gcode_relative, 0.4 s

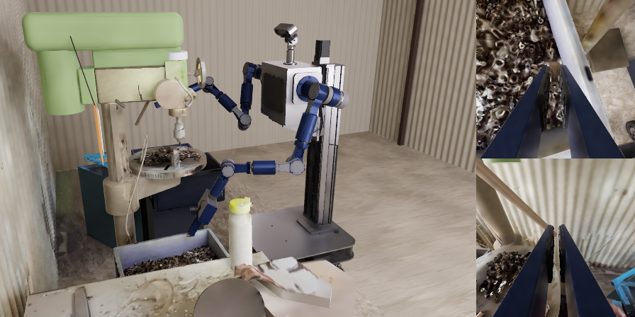R 661 -272 228, 94 12 -31, 12 -99 0, 4. L 664 341 -178, 49 -12 -87, -26 -97 -1, 9. Base. Camera 1038 1835 702, -34 -88 -34, -93 36 0

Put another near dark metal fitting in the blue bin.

T1 G91 G1 X0.0 Y0.0 Z0.0 A0.0 B0.0 C0.0 S4.2
T2 G91 G1 X8.4 Y17.1 Z-35.4 A0.1 B0.1 C0.0 S0.0
